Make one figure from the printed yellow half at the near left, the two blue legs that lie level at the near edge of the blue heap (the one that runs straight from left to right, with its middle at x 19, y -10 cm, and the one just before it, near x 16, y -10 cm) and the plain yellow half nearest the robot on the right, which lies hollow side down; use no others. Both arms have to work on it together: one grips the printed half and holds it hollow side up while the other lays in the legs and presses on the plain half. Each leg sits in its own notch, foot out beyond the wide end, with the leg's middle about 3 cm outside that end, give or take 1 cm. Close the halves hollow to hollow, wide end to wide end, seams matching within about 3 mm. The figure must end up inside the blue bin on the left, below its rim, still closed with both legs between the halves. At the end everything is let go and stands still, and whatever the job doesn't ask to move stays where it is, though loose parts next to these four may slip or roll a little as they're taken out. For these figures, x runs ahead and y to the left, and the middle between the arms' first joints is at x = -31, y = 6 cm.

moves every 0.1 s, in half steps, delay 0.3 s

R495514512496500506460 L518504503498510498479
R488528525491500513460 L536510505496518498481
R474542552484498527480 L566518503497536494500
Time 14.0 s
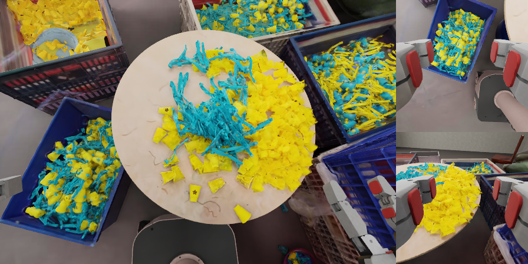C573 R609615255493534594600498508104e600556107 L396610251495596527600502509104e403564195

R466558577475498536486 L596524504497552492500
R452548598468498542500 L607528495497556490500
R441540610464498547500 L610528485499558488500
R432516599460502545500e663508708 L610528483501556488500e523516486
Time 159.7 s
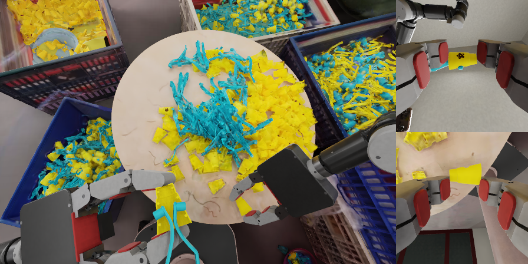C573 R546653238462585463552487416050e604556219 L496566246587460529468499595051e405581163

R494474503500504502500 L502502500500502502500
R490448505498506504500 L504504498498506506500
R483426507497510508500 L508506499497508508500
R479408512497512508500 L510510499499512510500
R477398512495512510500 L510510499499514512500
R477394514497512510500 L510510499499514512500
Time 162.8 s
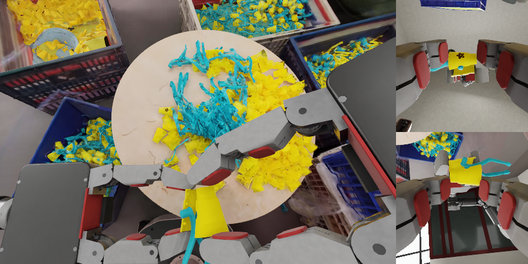C573 R505553247427562471518477404050e593526229 L503572244599483503496500600051e396571184

R496520500493506509500
R496514502496504506500
R498506502
hold
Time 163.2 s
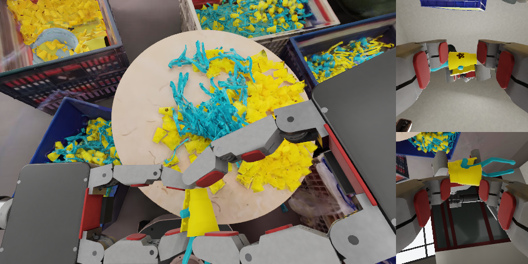C573 R504557246421555471515472405050e593533228 L503572244599483503496500600051e396571184

hold
hold
R500502500
R500504498500502502500
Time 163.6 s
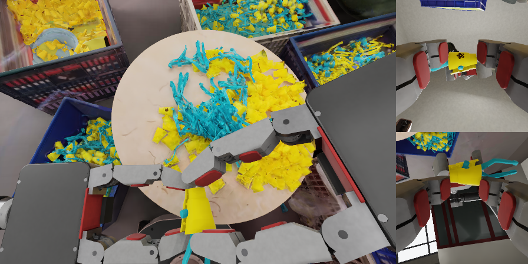C573 R504558246421553471515471405050e594536227 L503572244599483503496500600051e396571184

R498506500
R498506500500500504500
hold
R500504500
R500504500500502502500
R500504500
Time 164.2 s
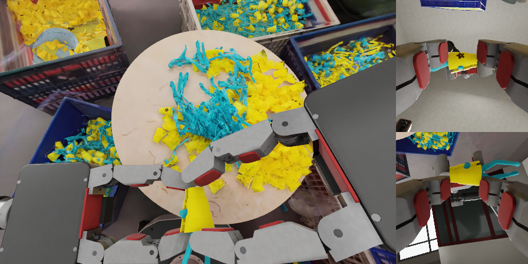C573 R504559247419552472514471405050e594538226 L503572244599484503496500600051e396571184

R500506500
hold
hold
hold
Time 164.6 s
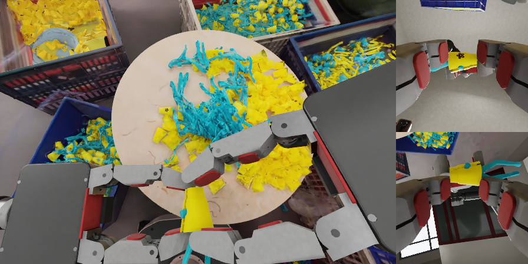C573 R503560247418551472514471405050e594540225 L503572244599484503496500600051e396571184

hold
R500502500500500502500
R498504500
R498504500502500502500
hold
R500504498
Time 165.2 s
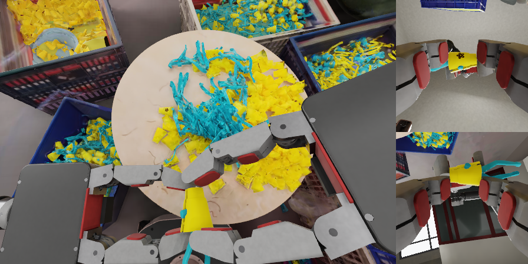C573 R503560247418550473514471405050e594541225 L503573244599484503496500600051e396571184

R498504498500502502500
R498504500
R500504500
hold
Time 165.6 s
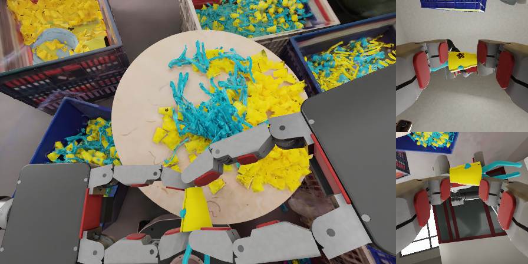C573 R503561247417550474514472405050e594542224 L502573244599484504496500600051e396571184

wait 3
R498502500
R498504498
R498504498
hold
R500500500
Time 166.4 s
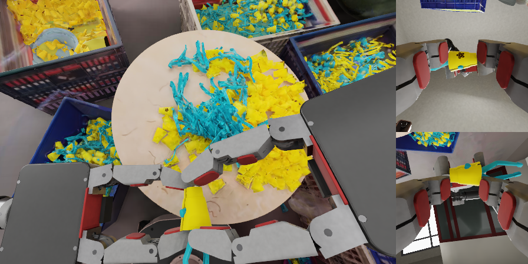C573 R503562247417549474513472405050e594543224 L502573244599485504496500600051e396571184

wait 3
R502498500
R502494500
R502494502
R504496502
hold
hold
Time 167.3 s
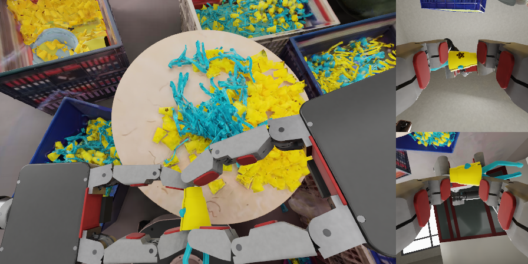C573 R503562247417549474513472405050e594543224 L502573244599485504496500600051e396571184

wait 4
R500500498506502500500
R498502496510506499500
R498502498508504499500
R498502498
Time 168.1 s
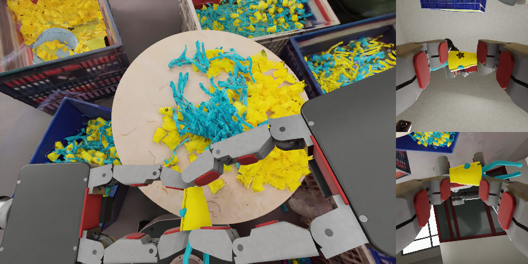C573 R504561247417550476513474404050e594544223 L502573244599485504496500600052e396571184

R498504498
R498504500
R498504500502502500500e510510497
Re512510499
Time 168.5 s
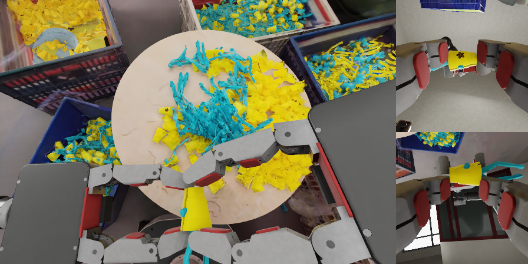C573 R503561246417551479511477403050e593547222 L502573244599485504496500600052e396571184

R500504498
R498504498
R498504498
R500504500
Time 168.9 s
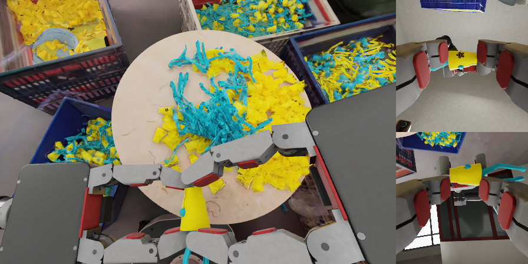C573 R503562246416551480510479403050e594548222 L502573244599485504496500600051e396571184

hold
hold
hold
R502498500
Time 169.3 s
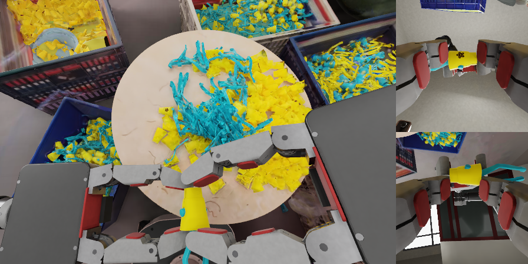C573 R503562246416551481510479403050e594548221 L502573244599485504496500600051e396571184

R504498500
hold
hold
hold
R500496500
R502494502
R502494502
R502496502
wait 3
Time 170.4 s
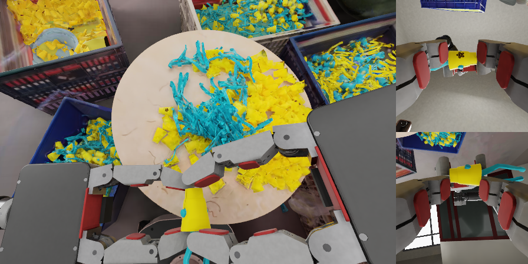C573 R503562246416551480510478403050e594548222 L502573244599484504496500600051e396571184

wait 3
R498500500
R498502498
R498502498
R498500500500500500520
R500500500500500500520
R500500500500500500505
hold
hold
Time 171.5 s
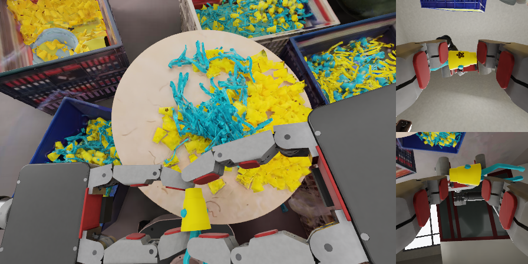C573 R503562246416551480510478403067e594548222 L502573244599484504496500600052e396571184

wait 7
R504494500
R508490503
R523480508
R537470511
R555466513 L494504500502500502500
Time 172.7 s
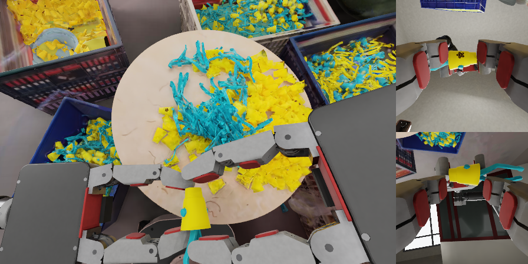C573 R504561246416551480510479403067e596546223 L502573244599484504496500600052e396571184

R573464514 L488510497505498506500
R593476512 L468524493515494515500
R608488507 L449538490522490522500
R612492507 L431552486530488531500
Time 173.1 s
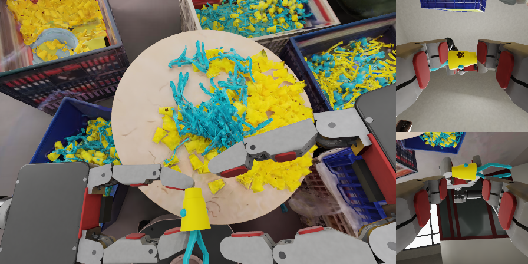C573 R516554248417551480510478403068e602542225 L501573244599486504496497600052e394572181

R610494505 L417562483535488539500
R578496504 L413566483535490541500
R546498504 L413566483535492543500
R522500502 L413564483537494543500
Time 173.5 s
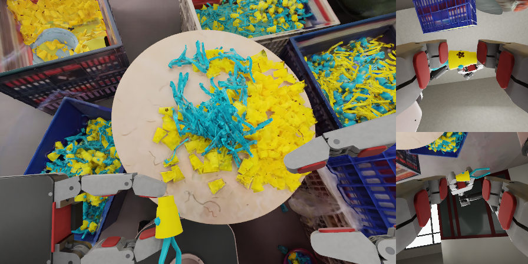C573 R540552249417551480510478403068e614538226 L487583241599507511491473596052e384574170

R506500500 L413566483534498545500e475496444
L413568487532500545500e480494456
L410566493532502545500
L406570492530506547500
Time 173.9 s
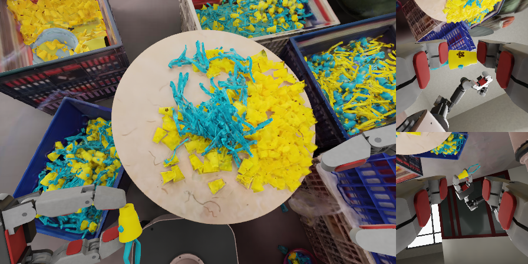C573 R546552250417551480510478403068e619536226 L468598238591535521501446584052e374572157

L406570494528508548500
L408568490526510548500
L413566487524512548500e526518480
L417564481518518544500e644578536
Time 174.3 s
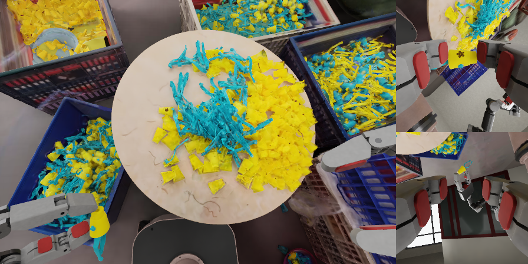C573 R546552250417551480510478403068e619536226 L448613237575559530526432569052e373572150

L461526491512506527500e782574632
L468518495516502527500
L478546472513514533500e733458618
L478574456509522539500e648464536
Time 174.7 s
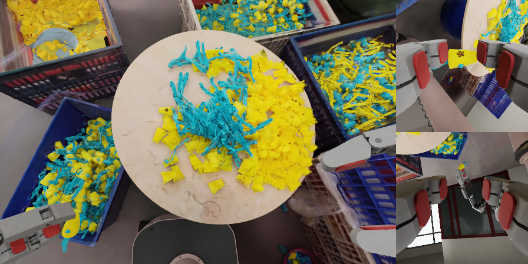C573 R546552250417551480510478403068e619536226 L426626235553577534556437554052e393577155

L458602470509524539500e569498462
L449614488507522533500
L449624484505526535500
L453628484503526532500
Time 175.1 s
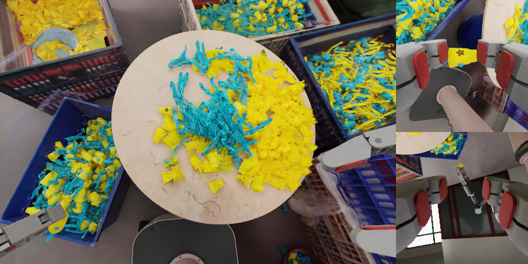C573 R546552250417551480510478403068e619536226 L416641232535586538578451539052e427577167

L460616475502526530500
L463604465501526532500e489510419
L467596463499526532500e482508420
L468592455497528532500
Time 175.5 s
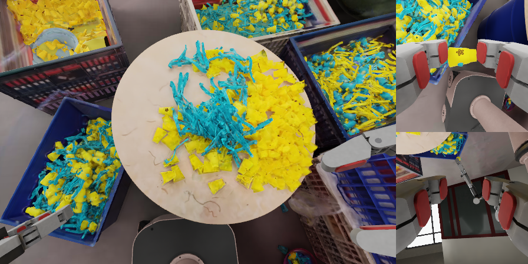C573 R546552250417551480510478403068e619536226 L405667230519591537594472519052e428580151

L463596465497530532500
L462602471495528532500
L464590479496524526500e469504481
L469582481496522522500e465506491
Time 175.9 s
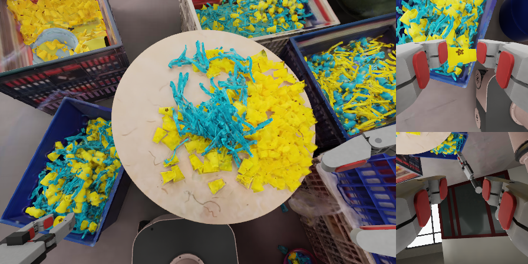C573 R546552250417551480510478403068e619536226 L397687224503594535600497499052e425581138

L477556486497514516500
L491530493497508508500
L494512500
L498504498
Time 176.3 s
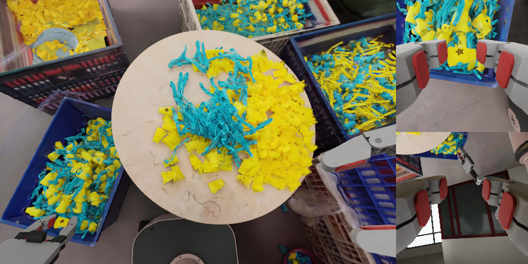C573 R546552250417551480510478403068e619536226 L390705219492594532598514483052e421582136

hold
hold
hold
L502520498
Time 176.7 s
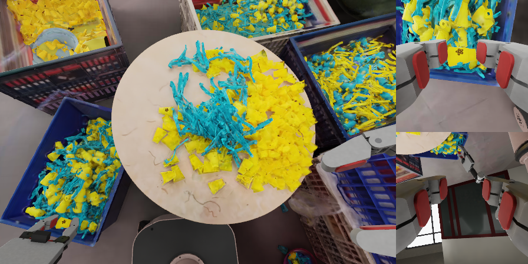C573 R546552250417551480510478403068e619536226 L389706219491594532597515481052e420582137

L502540496
L503558492
L503572490498500500500
L503558490
L500540496
L500520498
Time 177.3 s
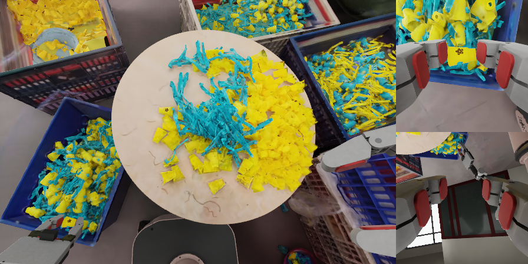C573 R546552250417551480510478403068e619536226 L390718218491594532597515482052e419583141

L500504498
hold
hold
hold
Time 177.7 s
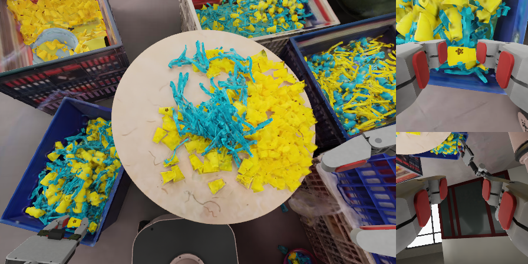C573 R546552250417551480510478403068e619536226 L390724217491595531597515481052e418583146

L500502500
L500504500
L500504500
L498506500
L500506500
L500504502
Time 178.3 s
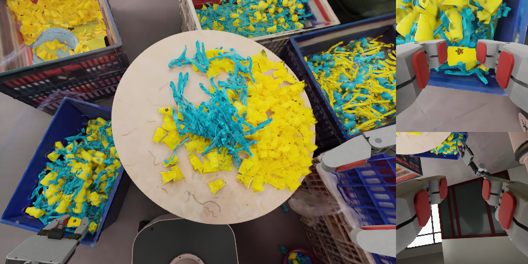C573 R546552250417551480510478403068e619536226 L391724217491595531597515481052e417583147

L500504500
L500504500
hold
L500504500
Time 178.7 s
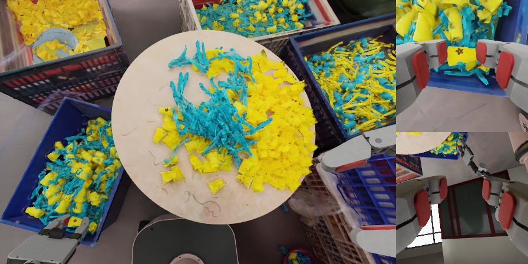C573 R546552250417551480510478403068e619536226 L390725217491595531597515481052e417583148

L500506500
L500504500
L500504500
L500506500
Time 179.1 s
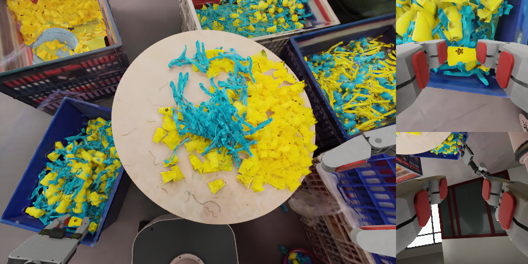C573 R546552250417551480510478403068e619536226 L390726217491595531597515481052e417583149

L500506500
L500504500
L500504500
hold
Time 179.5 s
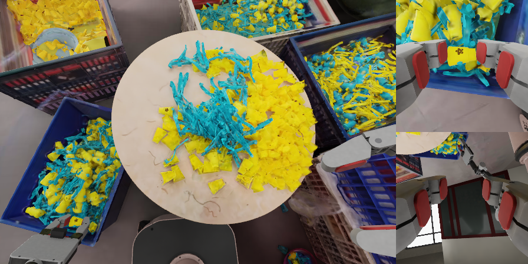C573 R546552250417551480510478403068e619536226 L390727217491595531597515481052e417583150

L500502500
L500504500
L500506500
L500506500
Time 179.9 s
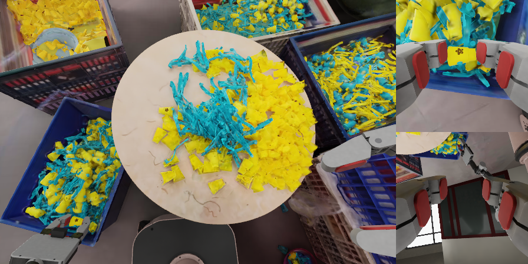C573 R546552250417551480510478403068e619536226 L390728217491595531597515481052e417583151

L500504500
L500504500
L500504500
L500504500
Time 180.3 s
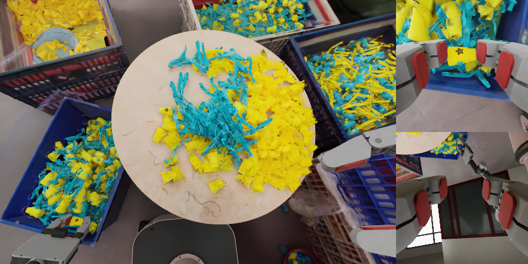C573 R546552250417551480510478403068e619536226 L390729217491595531597515481052e416582153

L500506500
L500506500
L500504500
L500504500
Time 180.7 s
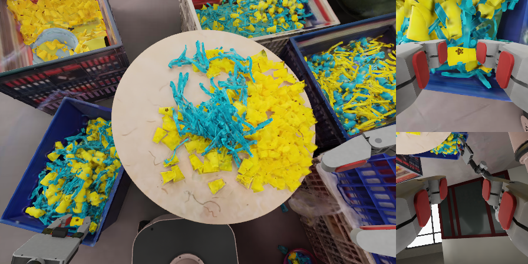C573 R546552250417551480510478403068e619536226 L390730217491595531597515482052e416582155

L500506500
L500506500
L502506500
L502506500
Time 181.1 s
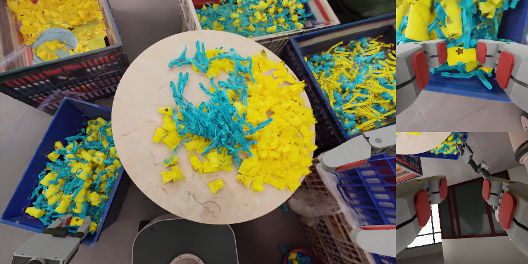C573 R546552250417551480510478403068e619536226 L390731217491595531597515482052e414582156

L500506498
L500506498
L502508498
L502508500
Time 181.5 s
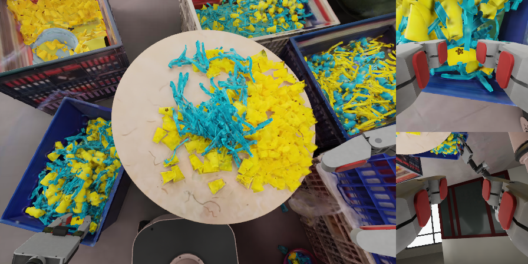C573 R546552250417551480510478403068e619536226 L390731218491595531597515482052e410582156

L500504498498502502500
L498506498500502502500
L500500500
L500500500500500500500
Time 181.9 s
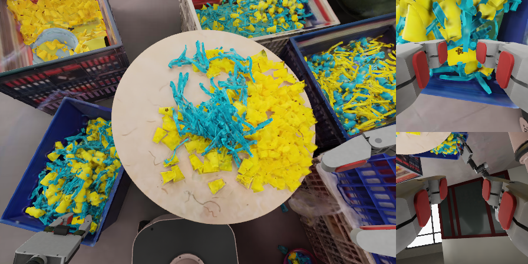C573 R546552250417551480510478403068e619536226 L390732218491595530597515482052e405583155

hold
hold
hold
hold
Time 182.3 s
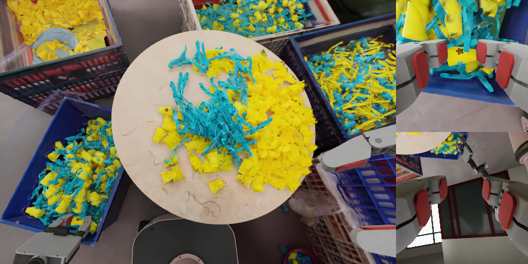C573 R546552250417551480510478403068e619536226 L389732218490595530597515482051e404583155

L500500500500500500519
L500500500500500500519
L500500500500500500505
hold
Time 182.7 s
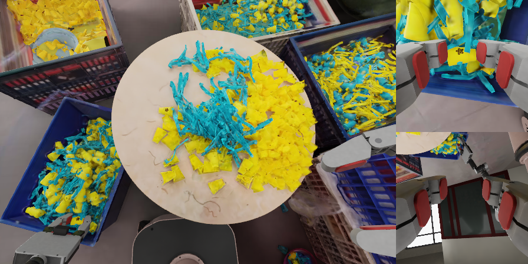C573 R546552250417551480510478403068e619536226 L389732218490595530597515482061e404583155

hold
hold
hold
hold
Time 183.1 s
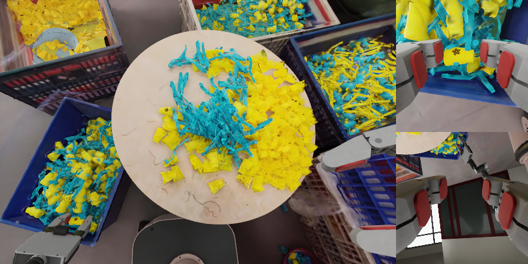C573 R546552250417551480510478403068e619536226 L389732218490595530597515482068e404583155

hold
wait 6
L500492498502498500500
L500490498500500500500
L488486499498498502500
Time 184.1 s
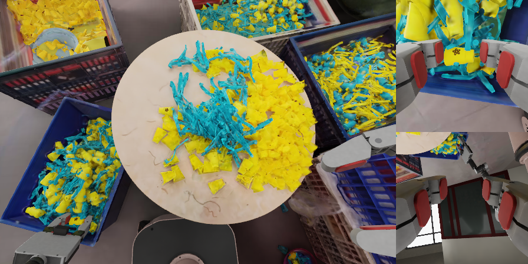C573 R546552250417551480510478403068e619536226 L389732218490595530597515482068e405583154

L502486498498498498500
L518460496499498494500
L509434489
L513418485
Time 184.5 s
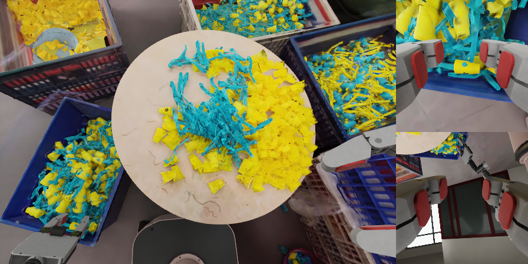C573 R546552250417551480510478403068e619536226 L389729218490595531597516482068e407583148

L505408482
L505408482
L503410484
L503438490
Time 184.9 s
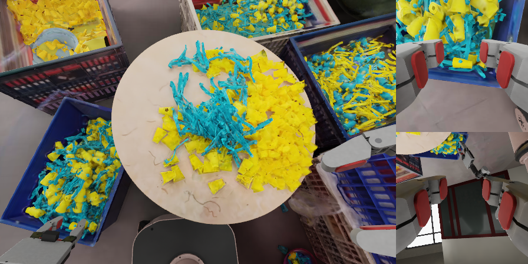C573 R546552250417551480510478403068e619536226 L390711215491595530597515483068e405583133

L502464494
L500484496
L502496500
hold
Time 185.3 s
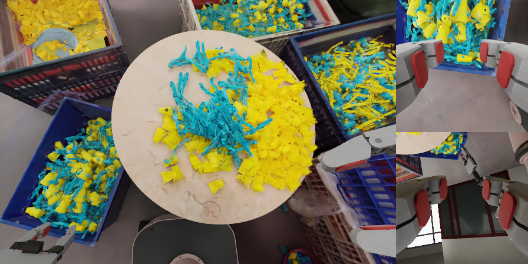C573 R546552250417551480510478403068e619536226 L390697213491595530597515483068e405581125

hold
hold
hold
hold
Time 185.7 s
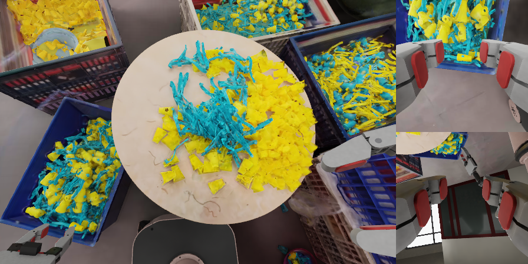C573 R546552250417551480510478403068e619536226 L390697213491595530597515483068e405581124

hold
hold
hold
hold
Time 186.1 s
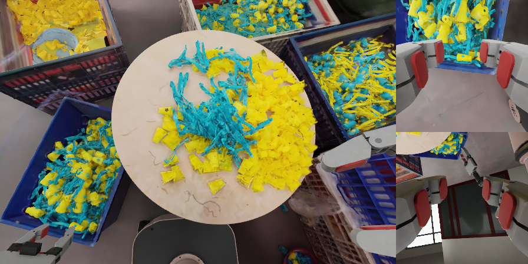C573 R546552250417551480510478403068e619536226 L390697213491595530597515483068e405581124

hold
hold
hold
hold
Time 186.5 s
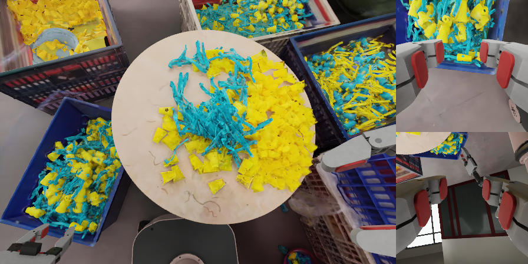C573 R546552250417551480510478403068e619536226 L390697213491595530597515483068e405581124

done
